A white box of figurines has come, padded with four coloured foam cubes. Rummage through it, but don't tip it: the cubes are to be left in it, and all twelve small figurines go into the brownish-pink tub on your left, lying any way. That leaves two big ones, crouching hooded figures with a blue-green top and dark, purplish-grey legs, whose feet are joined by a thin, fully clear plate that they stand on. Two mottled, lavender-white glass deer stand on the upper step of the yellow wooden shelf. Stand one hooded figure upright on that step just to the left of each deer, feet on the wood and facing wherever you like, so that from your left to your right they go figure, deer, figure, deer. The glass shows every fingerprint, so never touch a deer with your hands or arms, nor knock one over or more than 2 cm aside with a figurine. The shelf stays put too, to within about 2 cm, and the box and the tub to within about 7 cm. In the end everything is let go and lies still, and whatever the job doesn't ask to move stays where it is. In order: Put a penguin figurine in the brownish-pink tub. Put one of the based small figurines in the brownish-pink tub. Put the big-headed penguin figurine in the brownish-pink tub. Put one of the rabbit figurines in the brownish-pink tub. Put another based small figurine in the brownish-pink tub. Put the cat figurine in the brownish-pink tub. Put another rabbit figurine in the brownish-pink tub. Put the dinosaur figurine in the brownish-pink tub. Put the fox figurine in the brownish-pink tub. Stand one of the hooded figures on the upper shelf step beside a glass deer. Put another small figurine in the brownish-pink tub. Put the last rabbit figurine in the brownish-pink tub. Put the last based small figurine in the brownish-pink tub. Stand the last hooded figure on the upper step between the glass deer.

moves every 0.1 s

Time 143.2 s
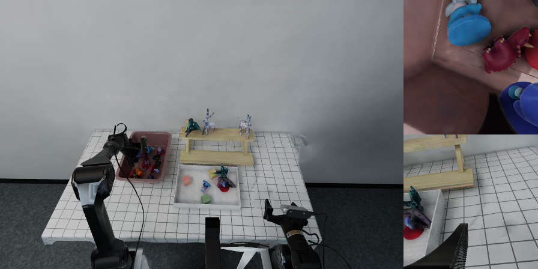C549 R581684321502538592599512493100 L417708387499596528523527407044

L502508500500501500515
L502508499499501500512
L501508499
L501508498
L501506499
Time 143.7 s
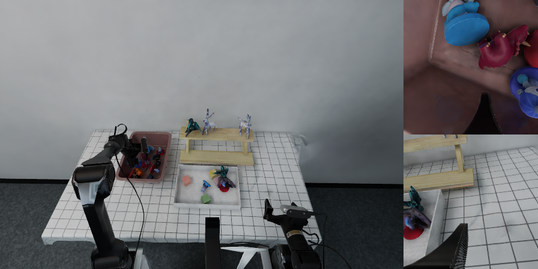C549 R581684321502538592599512493100 L417710387499596527523527406057

L501503499
hold
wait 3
L500489499
L500479497
L501457497
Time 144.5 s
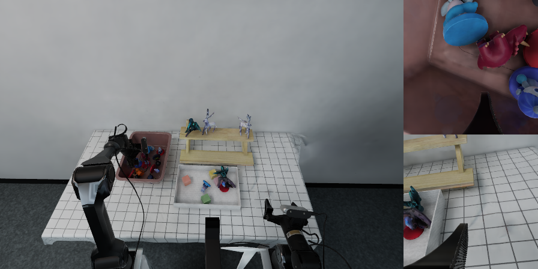C549 R581684321502538592599512493100 L417708387500596527523526406057

L500436498
L511432498500498498500
L522437496499497497500
L548456493497494493505
L568471492495491490505
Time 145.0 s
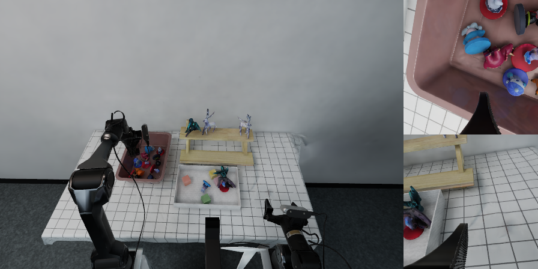C549 R581684321502538592599512493100 L427687387503597526527524407060

L582485488493489488506
L588492485492488487500
L587499479491488488500
L586504475490487489500
L583509469488487490500
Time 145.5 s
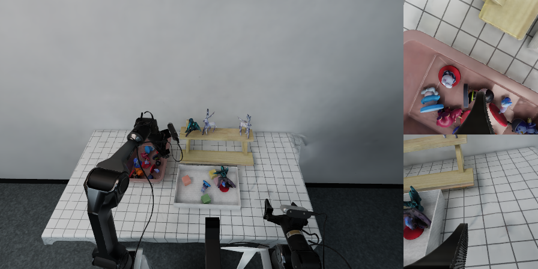C549 R581684321502538592599512493100 L463686381515597518543510410065

L581511465487487491500
L578512458487487492500
L575512454487487493500
L568512452487488495500
L560512452487488497500
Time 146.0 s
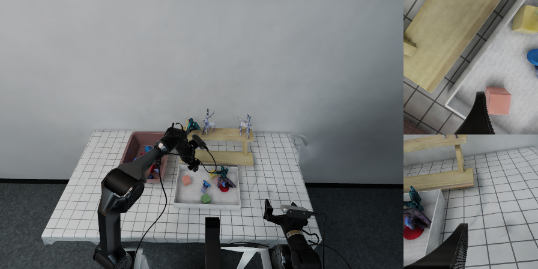C549 R581684321502538592599512493100 L495690363522597505556491418065

L544510462489490498500
L530507471492492499500
L515504484495495500500
L505501493497497500500
L500500498
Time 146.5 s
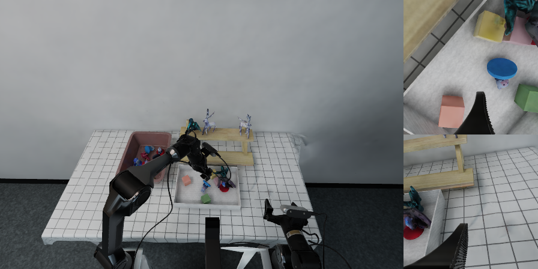C549 R581684321502538592599512493100 L505693355523597499562484423065

hold
hold
hold
L502511499501497503500
L505522498502495506500
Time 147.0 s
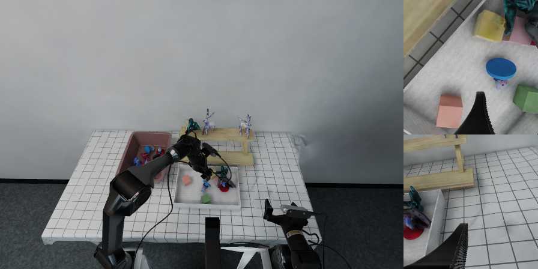C549 R581684321502538592599512493100 L506694354522597499564484425065

L510540497504493509500
L513552498506492511500
L510547502506494508500
L507538504504497504500
L504526506503499501500
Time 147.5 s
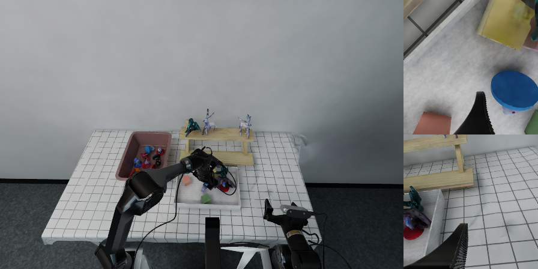C549 R581684321502538592599512493100 L510712352511599503571495430065

L504520506
L502512505
L501506504
L501502503502500500460
L500500503502501500460
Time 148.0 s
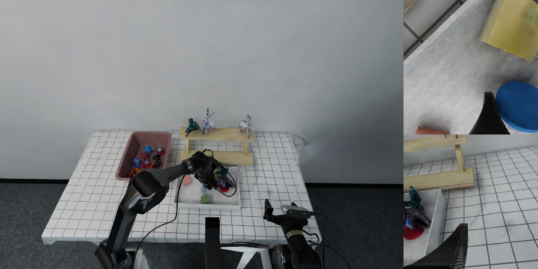C549 R581684321502538592599512493100 L510716353511599504571495430048

L500500502502501500460
L500501502502501500460
L500500502501501500460
L500500502501500500460
L500493502
L500486501
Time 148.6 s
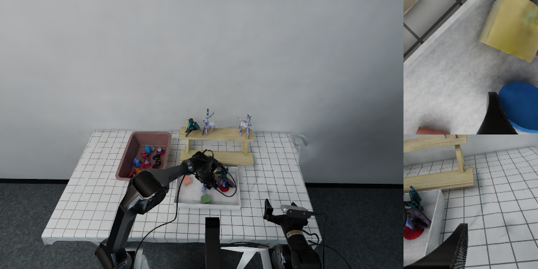C549 R581684321502538592599512493100 L510716353511599505571496430044

L500476501
L500467501
L500457500
L499452498500500499490
L499447497501500498490
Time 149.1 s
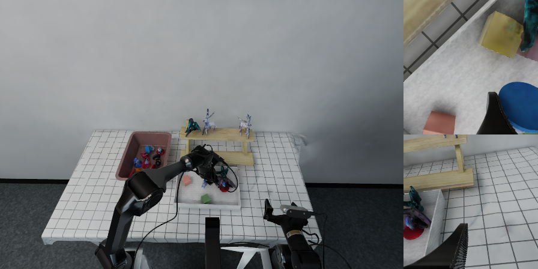C549 R581684321502538592599512493100 L511704354512599507570497429044

L498443497
L498450497501500498490
L498459496
L498475496
L499485497
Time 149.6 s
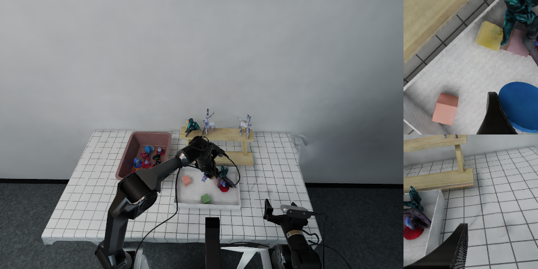C549 R581684321502538592599512493100 L511691354513599508570496429044

L499490497
L499491497
L499491497
L499491497
L500492498
L500494498
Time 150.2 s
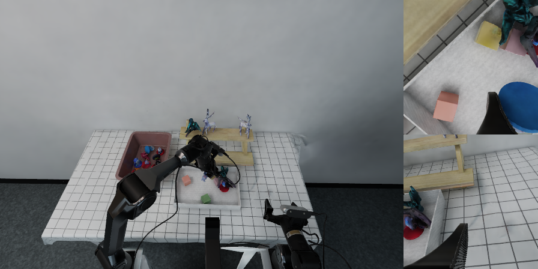C549 R581684321502538592599512493100 L510689354513599508570496429044

L500497499
hold
hold
hold
L493496505501497499490
L485492511501495499490
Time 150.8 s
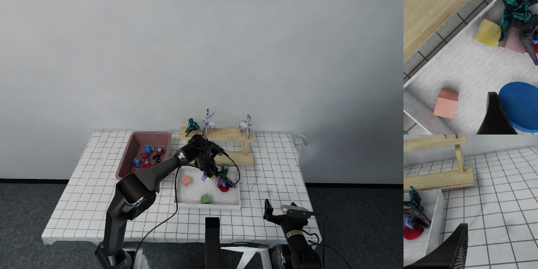C549 R581684321502538592599512493100 L510687354514599508571496429044

L465485520502489498490
L447482528503484498490
L430483531504479499490
L421485532505477499490
L416492528505476499490
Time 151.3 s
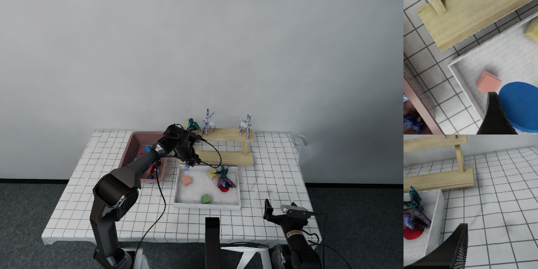C549 R581684321502538592599512493100 L486679364513598516586497449044

L413498524505475499490
L412506516504475500490
L412512510504475500490
L414519502504475501490
L416523497504476501490
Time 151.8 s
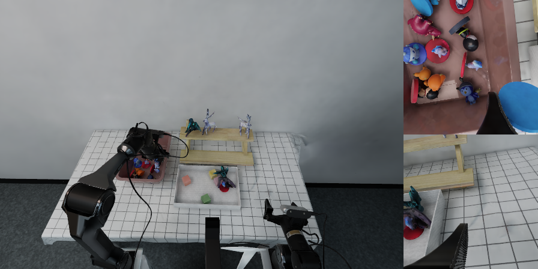C549 R581684321502538592599512493100 L450682367505597524598499482044

L435534496503481501490
L454543497503487501490
L476548501502493500490
L490549504502497500490
L496543505
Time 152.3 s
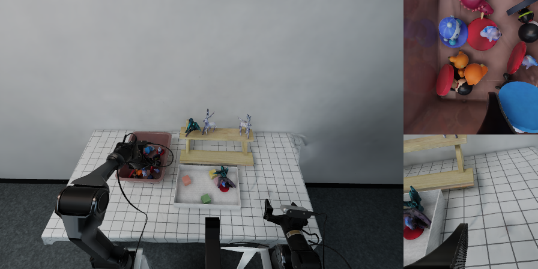C549 R581684321502538592599512493100 L436698366501596527600500497044

L497536503
L498523502
L498514501
L498509500
L498508499
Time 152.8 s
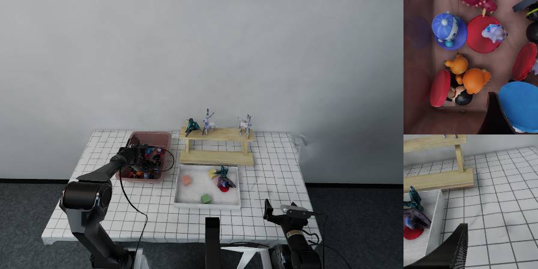C549 R581684321502538592599512493100 L436703366501596528600500497044

L498508499
L497508499
L498506499
L499504499
L499502500500500500515
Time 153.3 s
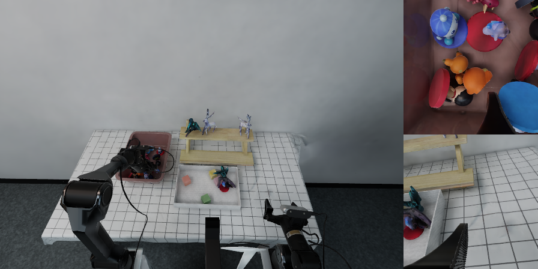C549 R581684321502538592599512493100 L436705366501596527600500497044

L499500500500500500515
L499500500500500500513
hold
hold
hold
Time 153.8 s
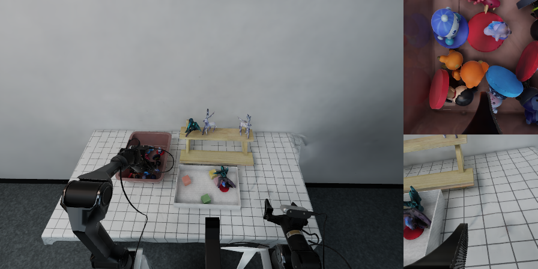C549 R581684321502538592599512493100 L435705366501596527600500498058

hold
hold
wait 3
R497492501496499502495 L500491499
R493483503492498504495 L501482497
R484467512482496508485 L500462497
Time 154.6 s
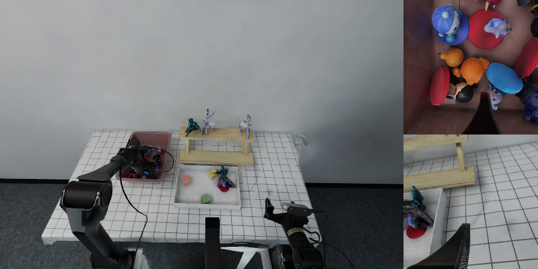C549 R579681322500544590599514493093 L435703365501597526600500498058

R477455520475494512487 L500445498
R467453536469493512479 L496435487507499500500
R460458547465493511485 L491434474513498499500
R452474557463496508479 L486447460520497500500
R448487562463496505486 L483460451523497500500
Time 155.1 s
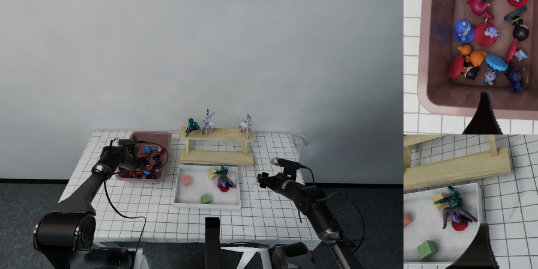C549 R564664340483578561596526493060 L432681356500591541600500500058

R442507560464497503481 L487476460521497500500
R439520557466497500487 L490484472518498500500
R443537545471498499486 L496490488511499500500
R450545535477499498492 L499493496507500500500
R467542521485500499500 L501494501504500500500
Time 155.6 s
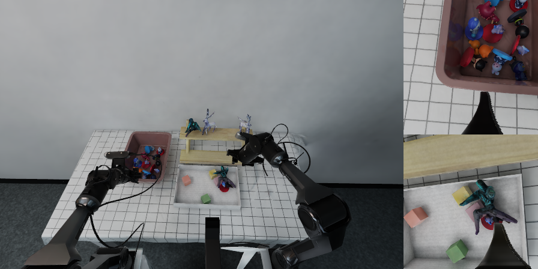C549 R541677361483596522597521486037 L429677346498584555600500502058

R480534512492500499500 L501494501
R491518505497500500500 L501494501
R495506504 L500495501
R498500502 L500496501
R498500501 L500497501
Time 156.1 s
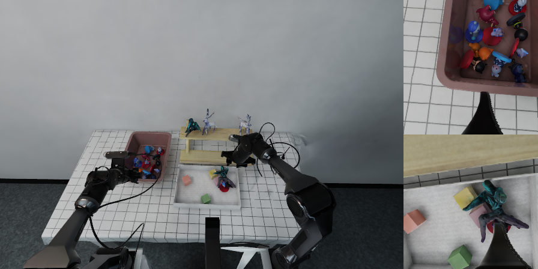C549 R538684363483597518597519486037 L429676347498582557600500502058

hold
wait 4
R498500503500497500500
R496501505500495500500
R495518507500492500500
R494534508500490500500
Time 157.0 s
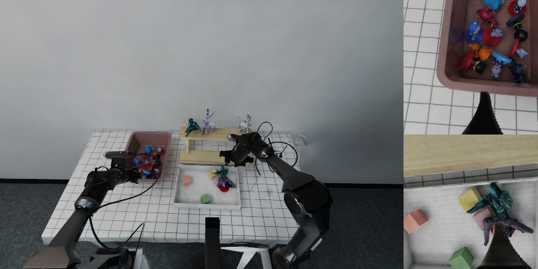C549 R535686365482597517597520490037 L429676347498582557600500502058

R495546507500491499500
R495551505500494499500
R497542504500496499500
R497532504
R497523502
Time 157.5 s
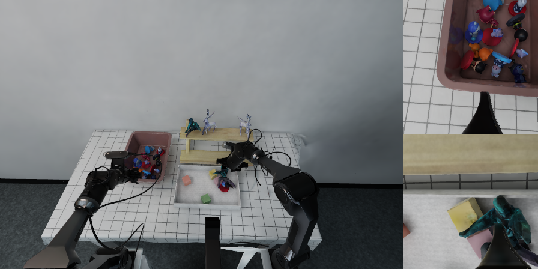C549 R534703368481597516598520496037 L429676347498582557600500502058

R497519501
R499513499
R500507498
R501503497499499500462
R501503497499499500462
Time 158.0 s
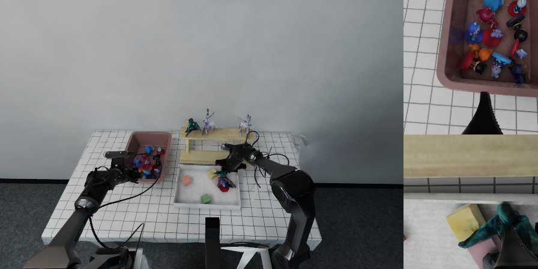C549 R533706368481597516598520496018 L429675347498582557600500502058

R501503497499499500478
R502503497499499499487
R502502497499500499487
R502502498499500500487
R502494498
R501487497
R501477497
R500467499
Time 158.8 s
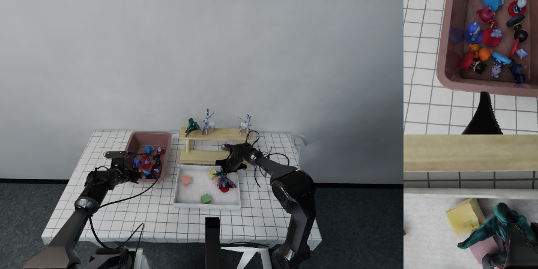C549 R533705367481597514598520497014 L429675347498582557600500502058

R499456502
R499451503
R500455503503501500490
R501460502
R502472502
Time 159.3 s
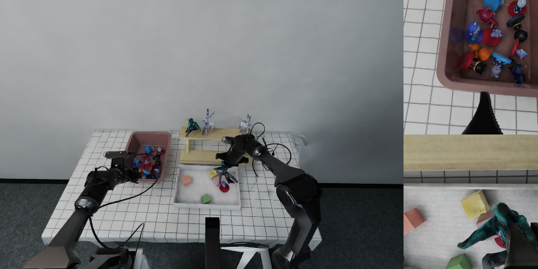C549 R532692367481597513598520497014 L429675347498582557600500502058

R502481502
R501487502
R501488503
R501488503
R501488503
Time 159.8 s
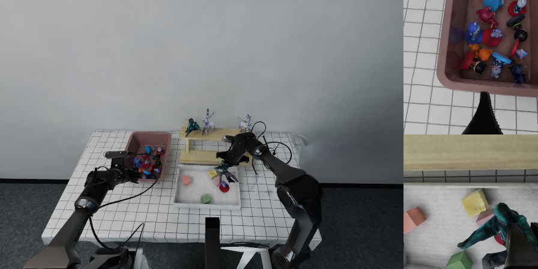C549 R533690367481597513598520497014 L429675347498582557600500502058

R501490503
R500494502
R500497501
hold
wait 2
R492503497501498496490
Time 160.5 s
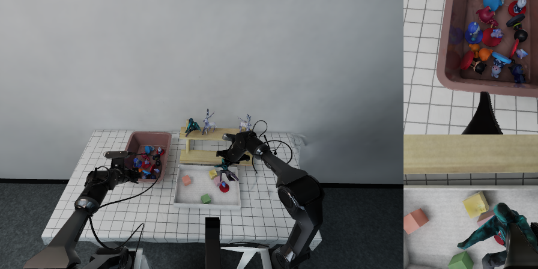C549 R533688367481597515598519497014 L429675347498582557600500502058

R483507494501496492490
R464510489505492484490
R450515485508490477490
R439516481514490475490
R436514481519490476490
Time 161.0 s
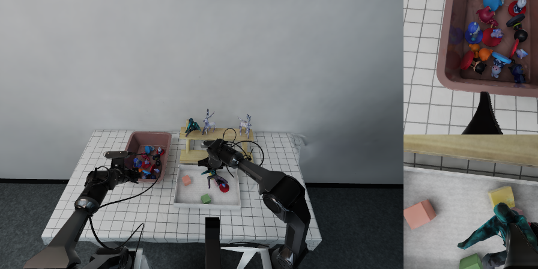C549 R514690361502596527599495511014 L429675347498582557600500502058

R450518486517493482490
R464523493513495487490
R484532500505498491490
R496539505501499494490
R501537505499500496490
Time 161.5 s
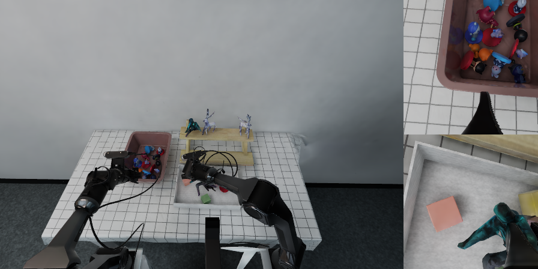C549 R502699358513591540596478516014 L429675347498582557600500502058

R502534503
R503524502
R503516502
R503511502
R504509501
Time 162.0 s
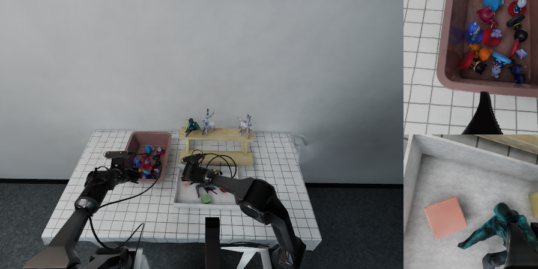C549 R502704358514591540596478516014 L429675347498582557600500502058

R504509501
R504509501
R504508501
R503505501
R501502501500500500528
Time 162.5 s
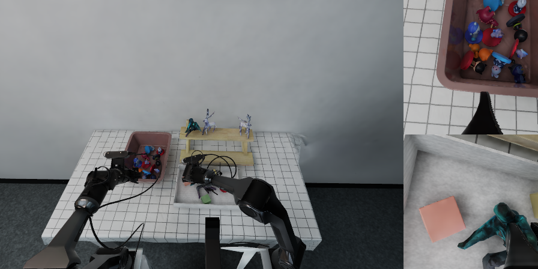C549 R502706359515591539596477517017 L429675347498582557600500502058

R501501500500500500528
R501501500500500500521
hold
hold
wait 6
R499490498 L506499504499505502500
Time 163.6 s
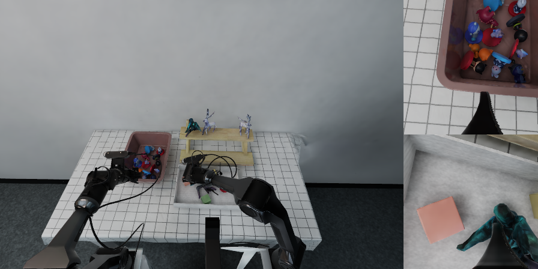C549 R503707359515591539596477517040 L429675347498582557600500502058

R498480496 L511498509498510504500
R498464495502500502500 L524498516496520509500
R497450494504500504500 L534500521493529514500
R513447500503501506500 L546502524492537518495
R528451505501501506500 L552503524492542520495
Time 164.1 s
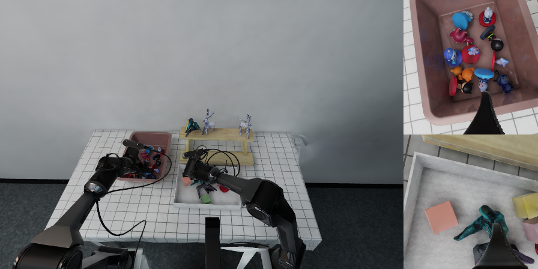C549 R504693359511590543597481515040 L441672356506584554594514468055

R552459508499503506500 L559506521493544522495
R570465511497504505500 L562508519493545522500
R579470507497505506500 L565510514494545522500
R579471503498504507500 L566512511495545522500
R578473494500504508500 L569515504496545522495
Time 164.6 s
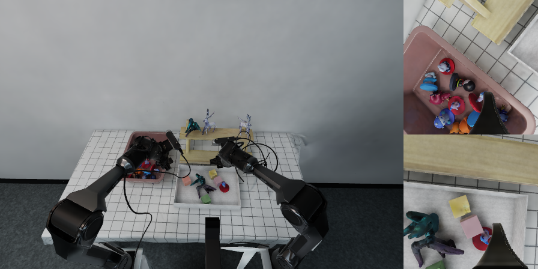C549 R535679363508592539599488507040 L468673365512589543548533419050

R577475488502504508500 L570517500497545522495
R576478479504504507500 L571520494498545522495
R574480474505504507500 L572521489498546522500
R571484465508505506500 L572523482499546521500
R568487459510506506500 L571525477499546521500
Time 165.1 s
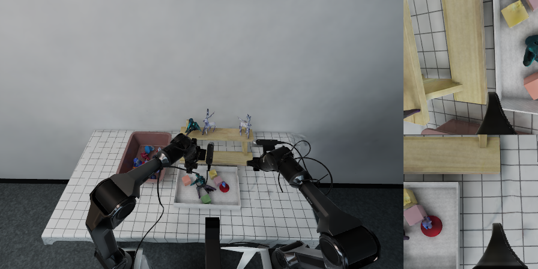C549 R569671353504590543600497496040 L499679364513593534479537409045

R559492456512506504500 L570527470500546521495
R550495455513506502500 L569529466500546522495
R534498465511504500500 L562529462501542520500
R522499474509503499500 L554528461501538519500
R509498488506501499500 L537523468501529515500
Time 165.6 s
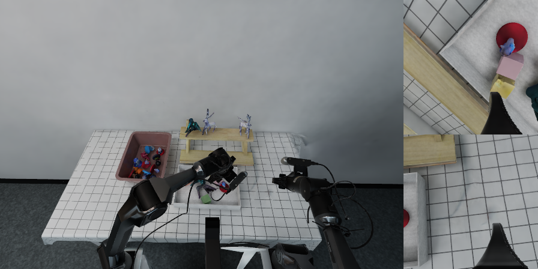C549 R587671337507584554599500487040 L528688351511595530424527440040

R503497496505500500500 L524518476500521512500
R499496501503499501500 L510512486500511508500
R499496502 L501508493499505505500
R498496502 L497507497499501504500
R498496502 L496506497499500503500
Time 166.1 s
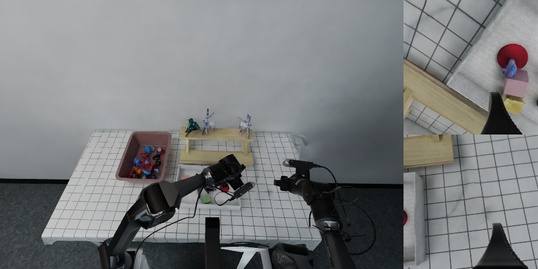C549 R588671336507583555599501487040 L533690347510595529415523452040

R498496502 L496506497499500503500
R499496502 L496507497499500503500
R499497501 L496506497499500503500
R500498501 L497505497
R500498501 L498504498
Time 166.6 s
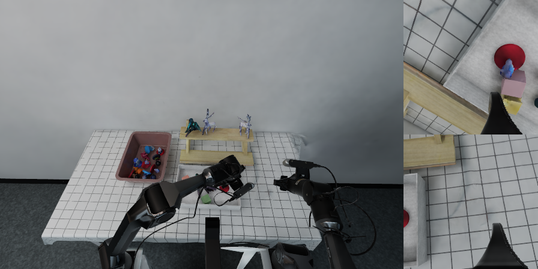C549 R587671336506583556599501487040 L533691347508595529415521452040

R500498501 L499503499
hold
hold
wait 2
L499510504496503499500
L499521507492506498500
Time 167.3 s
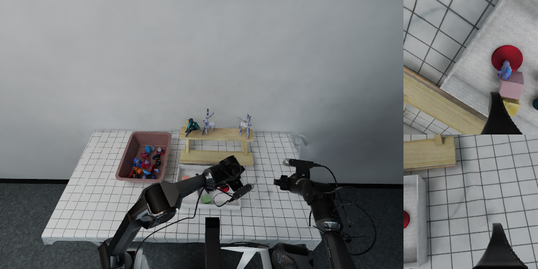C549 R587670336506582556599501487040 L532693346507596527414519453040

L498538513488510496500
L498551519486512493500
L502546516490509494500
L505536511495505495500
L508525506499502496500
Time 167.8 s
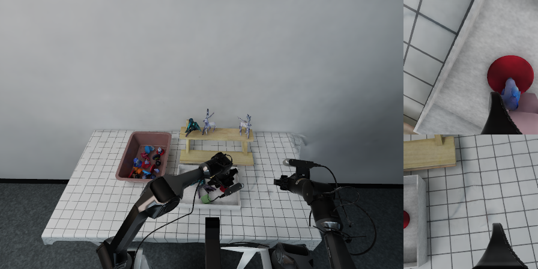C549 R587670336506582556599501487040 L530711352512599511410516459040

L509518503500501497500
L507510503
L505504502
L505499502
L505497502500500497500
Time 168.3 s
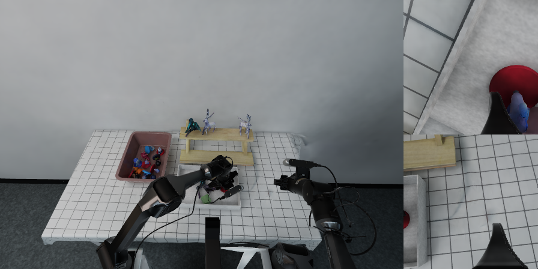C549 R587670336506582556599501487040 L530716352512599511410515460040

L505496502501500497500
L505497502
L503497502
L501498501
L501498501500500499460
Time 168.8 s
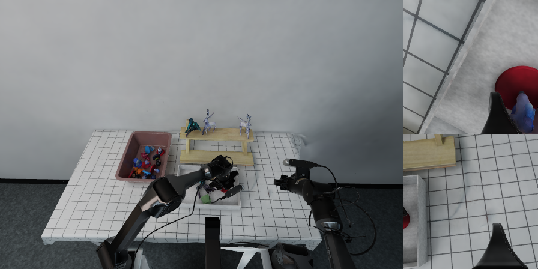C549 R587670336506582556599501487040 L532716352514598511410518460033

L500498501500500499460
L500499501500500500476
L499499501500500500488
L499499500500500500488
L499499500500500500488
L499492497
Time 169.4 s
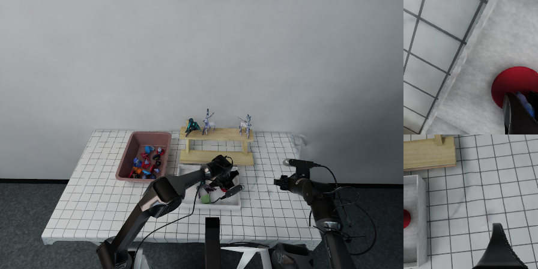C549 R587670336506582556599501487040 L532715352515598511410518460013

L499486494
L499477492
L498473489
L498467488
L499461490500500500490
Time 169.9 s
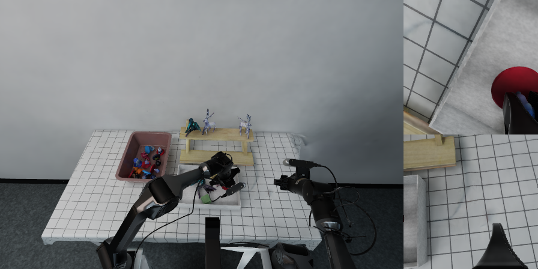C549 R587670336506582556599501487040 L532706351516598512410520461013

L499454493501499498490
L498450494502499497490
L498458495
L498467495
L498482496
